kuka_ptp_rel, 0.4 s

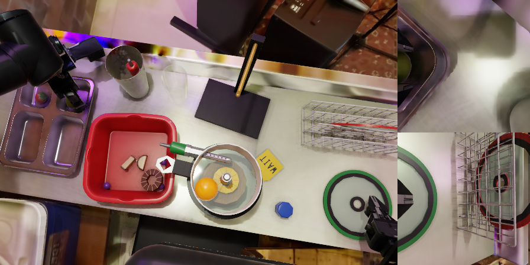R joints -14 -101 91 -128 -71 -30 -32, 247 -400 68, 72 1 -69, 2 -100 0, 0. L joints 107 122 81 -86 41 66 -42, 401 421 27, -14 1 -99, -71 -70 9, 41. Camera 183 25 802, 22 4 -97, 17 -99 0

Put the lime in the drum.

L: PTP_REL {A1 -4.09, A2 -1.80, A3 -0.65, A4 -3.80, A5 -1.22, A6 3.19, A7 -3.17}
L: GRIP(36.0)
